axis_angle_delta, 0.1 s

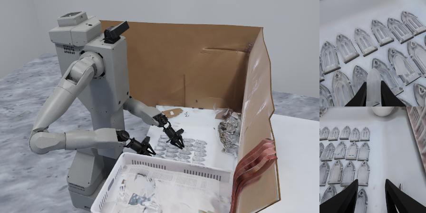R 439 -263 125, 86 12 -50, 8 -99 -9, 37. L 560 -64 61, 74 -21 -63, -35 -93 -9, 18. Camera 887 -1392 1306, -28 78 -56, 94 34 0

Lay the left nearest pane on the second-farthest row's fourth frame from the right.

right position: 0.0 0.0 0.0; rotation: -0.26 -0.73 -0.63 0.1; gripper: 3.7
left position: 0.6 -1.2 -0.6; rotation: -0.13 0.53 0.84 0.5; gripper: 1.3
